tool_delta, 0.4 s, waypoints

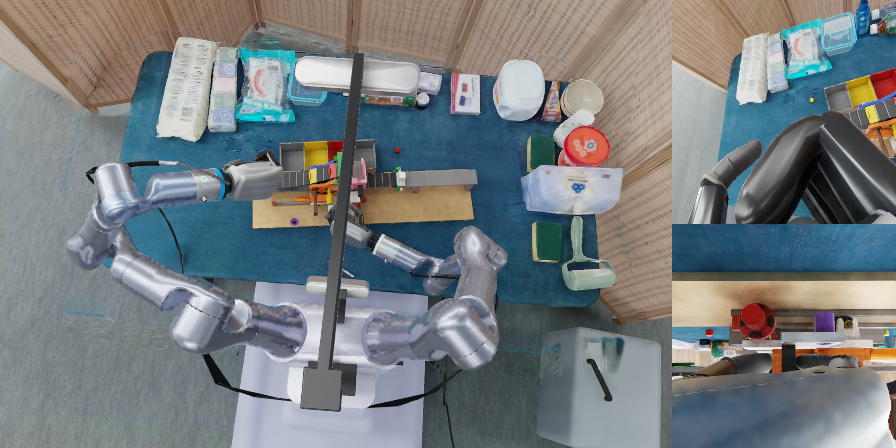R 24 1235 425, -4 50 86, -100 0 -4, 22, tips -11 100 116, -23 126 134, -28 81 85, -45 82 78, -63 85 73. L -175 909 398, -27 73 62, 92 39 -7, 39, tips -3 89 125, 14 127 148, 16 84 79, 34 89 74, 51 87 66. Camera 1304, 0 96 29, 100 0 0

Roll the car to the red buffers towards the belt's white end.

R500490499500500500498t500500500 L500500500500500500504t500500500i500500500m500500500l500500500
